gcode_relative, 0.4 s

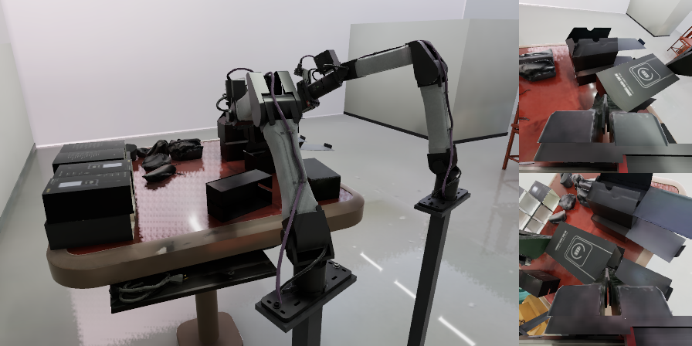R 520 -199 203, 79 34 -50, 25 -94 -25, 0. L 568 -13 188, 67 -72 -16, -69 -69 20, 0. Camera -371 769 469, 70 -62 -36, -67 -74 -1

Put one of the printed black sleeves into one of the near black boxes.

T1 G91 G1 X-0.2 Y0.5 Z0.2 A0.0 B-0.1 C-0.4 S0.0
T2 G91 G1 X0.3 Y1.0 Z0.7
